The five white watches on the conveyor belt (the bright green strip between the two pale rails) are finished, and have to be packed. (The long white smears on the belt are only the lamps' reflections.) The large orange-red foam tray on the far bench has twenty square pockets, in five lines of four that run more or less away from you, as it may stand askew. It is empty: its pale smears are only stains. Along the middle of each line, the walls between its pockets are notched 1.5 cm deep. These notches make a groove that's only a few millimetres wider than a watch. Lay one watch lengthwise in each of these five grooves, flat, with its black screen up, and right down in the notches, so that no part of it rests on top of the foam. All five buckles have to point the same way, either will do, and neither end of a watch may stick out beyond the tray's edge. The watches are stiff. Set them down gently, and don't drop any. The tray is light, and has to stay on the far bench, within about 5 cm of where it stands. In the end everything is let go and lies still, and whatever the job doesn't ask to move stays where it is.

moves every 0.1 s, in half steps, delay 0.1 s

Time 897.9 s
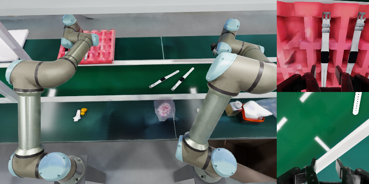C560 R643728456517597518427500568045 L396735497499594534400500496046

L714508476500536500500
L813512446500554500500
L723506456500540500500
L755508427500546500500
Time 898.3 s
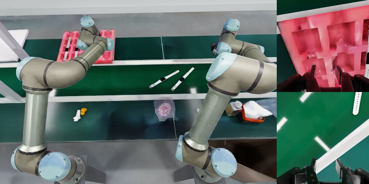C560 R643728456517597518427500568045 L435737492506594533402500518046

L807512384500558500500
L772510393500550500500
L755510368500550500500
L770512329502556501500
